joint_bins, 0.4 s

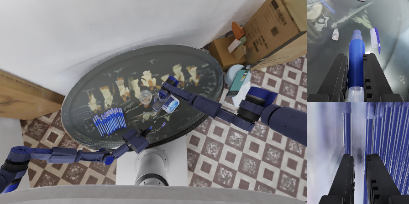R joints -36 100 19 -38 26 62 3, 421 -60 20, 5 -4 -100, 79 -61 6, 8. L joints 54 74 20 -61 90 45 -166, 227 30 57, 56 -70 -44, -51 -71 49, 9. Base. Head 0 76. Camera 216 0 932, 22 0 -97, 2 -100 0

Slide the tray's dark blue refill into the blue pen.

128 130 129 133 127 125 126 18 128 128 128 128 128 128 128 0 128 128 128 128 128
